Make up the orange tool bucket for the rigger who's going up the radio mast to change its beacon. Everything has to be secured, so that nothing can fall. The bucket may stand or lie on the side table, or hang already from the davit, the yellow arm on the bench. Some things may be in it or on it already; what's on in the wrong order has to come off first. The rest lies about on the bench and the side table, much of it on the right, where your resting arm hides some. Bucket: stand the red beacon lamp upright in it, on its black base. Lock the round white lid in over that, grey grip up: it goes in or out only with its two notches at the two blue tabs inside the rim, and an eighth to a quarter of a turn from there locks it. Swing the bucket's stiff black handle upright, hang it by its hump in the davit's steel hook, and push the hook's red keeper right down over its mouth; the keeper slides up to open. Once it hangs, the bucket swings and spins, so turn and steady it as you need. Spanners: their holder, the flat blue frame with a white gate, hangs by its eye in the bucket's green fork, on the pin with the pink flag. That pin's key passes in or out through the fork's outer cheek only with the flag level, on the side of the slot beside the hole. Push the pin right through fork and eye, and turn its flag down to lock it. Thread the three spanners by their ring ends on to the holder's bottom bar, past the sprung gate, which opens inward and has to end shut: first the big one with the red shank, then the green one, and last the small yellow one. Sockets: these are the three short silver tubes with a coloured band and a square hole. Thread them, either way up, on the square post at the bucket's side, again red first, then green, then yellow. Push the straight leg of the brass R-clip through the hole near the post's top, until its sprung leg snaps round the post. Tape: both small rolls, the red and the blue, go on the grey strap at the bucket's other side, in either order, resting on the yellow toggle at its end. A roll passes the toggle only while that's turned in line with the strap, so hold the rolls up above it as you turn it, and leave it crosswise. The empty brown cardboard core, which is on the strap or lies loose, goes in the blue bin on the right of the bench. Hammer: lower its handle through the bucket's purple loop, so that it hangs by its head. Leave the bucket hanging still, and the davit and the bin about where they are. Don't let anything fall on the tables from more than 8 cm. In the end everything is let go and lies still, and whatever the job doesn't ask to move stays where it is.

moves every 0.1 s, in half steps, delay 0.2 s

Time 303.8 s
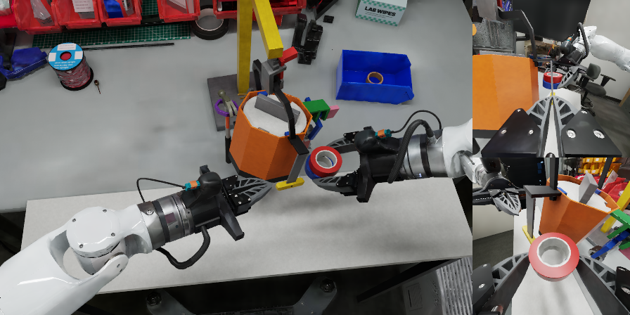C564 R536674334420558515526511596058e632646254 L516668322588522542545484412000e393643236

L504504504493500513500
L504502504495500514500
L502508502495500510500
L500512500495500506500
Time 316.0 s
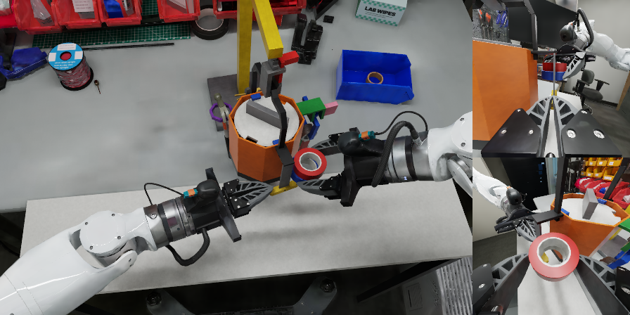C564 R528669330420558515526511596058e631645256 L517676324592505538538488408000e394646243

L500516496
L502516496
L502510498
L502506498
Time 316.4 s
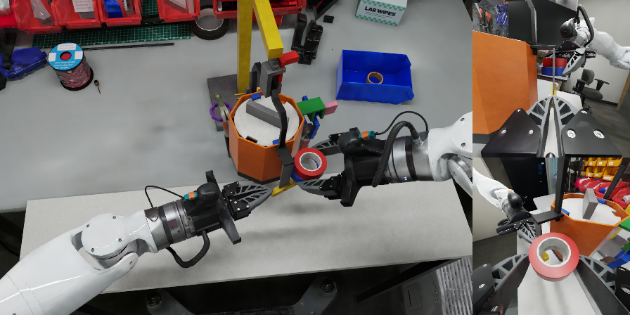C564 R528669330420558515526511596058e631645256 L517679324592505538538488408000e395646243

L502504498
L502504498
L500504498
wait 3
L504506498
L506508497
L508514497
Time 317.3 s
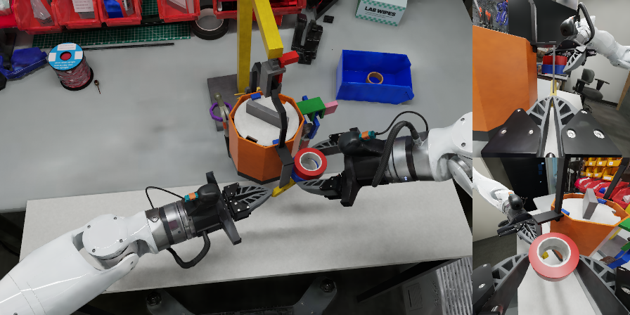C564 R528669330420558515526511596058e631645256 L517679324592505538538488408000e395647244

L510516497
L512516499
L514512501
L512508501
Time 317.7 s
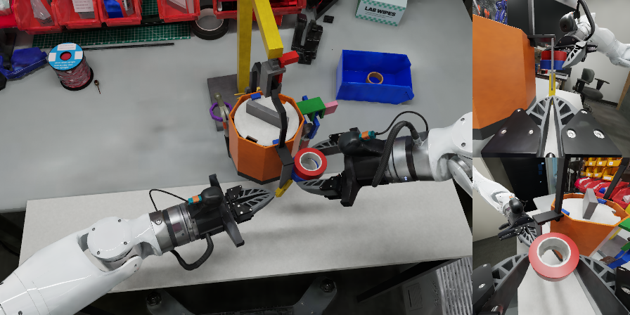C564 R528669330420558515526511596058e631645256 L519682323592505538538488408000e395647246

L512506501
L512506503
L512506503
L508504501
